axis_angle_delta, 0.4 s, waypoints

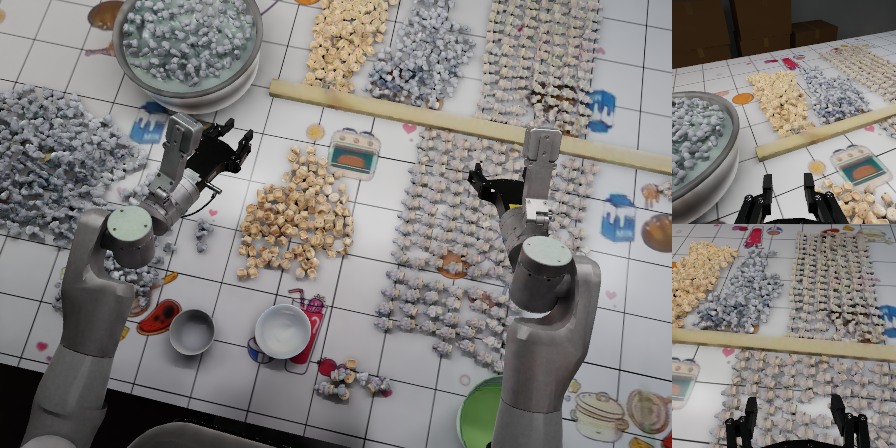R 566 -228 178, 79 13 -60, 14 -99 -3, 70. L 553 208 164, 89 -32 -32, -34 -94 -1, 31. Camera 137 -48 1104, 30 6 -95, 21 -98 0

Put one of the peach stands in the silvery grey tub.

left position: -4.4 -3.4 -1.4; rotation: 0.21 0.26 -0.94 26.2; gripper: 2.7
